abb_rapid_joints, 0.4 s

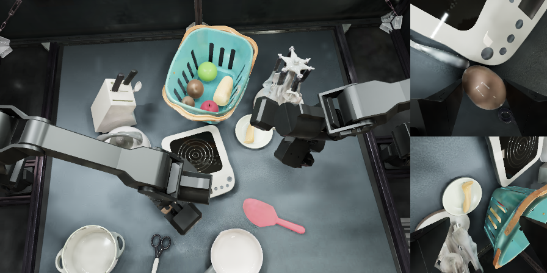R joints 6 81 55 -38 24 -76, 59 -142 128, 39 43 -82, 19 83 52, 85. L joints -17 116 84 -58 0 -53, -80 107 35, 0 1 -100, -76 -65 0, 45. Camera -251 23 823, 39 -2 -92, -7 -100 -1
T_ROB_R: MoveAbsJ [5.8,81.0,55.4,-37.7,24.1,-76.1], vmax, fine, tool0;
T_ROB_R: g_MoveTo 85.4;
T_ROB_L: MoveAbsJ [-16.9,116.2,83.5,-57.7,0.1,-52.7], vmax, fine, tool0;
T_ROB_L: g_MoveTo 45.3;

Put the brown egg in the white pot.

T_ROB_R: g_MoveTo 85.9;
T_ROB_L: MoveAbsJ [-16.9,114.5,86.9,-62.6,0.1,-52.7], vmax, fine, tool0;
T_ROB_L: g_MoveTo 39.8;
